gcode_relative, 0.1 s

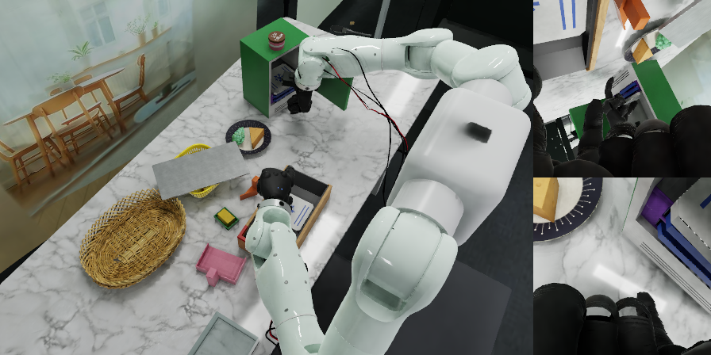R 544 -328 73, 86 -11 -50, 49 -12 86, 91, tips -41 -82 201, -26 -202 194, -9 -130 105, 7 -131 92, 23 -123 99. L 341 -4 122, 13 -42 -90, 60 -69 41, 58, tips -44 111 208, -44 184 193, -21 130 100, -12 126 86, 11 123 92. Camera 24 545 1079, 32 -48 -82, -83 -55 0

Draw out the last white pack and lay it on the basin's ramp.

T1 G91 G1 X3.5 Y-0.7 Z-0.1 A0.0 B0.0 C0.0 S91.5
T2 G91 G1 X0.0 Y0.0 Z0.0 A0.0 B0.0 C0.0 S58.9
